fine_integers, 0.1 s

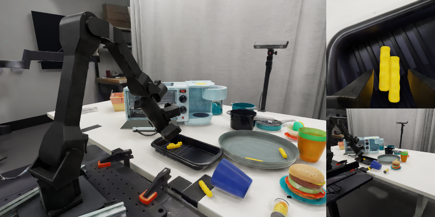R 404 53 36, 47 -23 -85, -40 -91 2, 36. Camera -71 -389 332, 67 69 -26, 71 -70 -3
40450,5314,3588,28445,-5919,7943,3611

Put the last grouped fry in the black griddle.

40231,5413,4816,28600,-5481,7988,3631
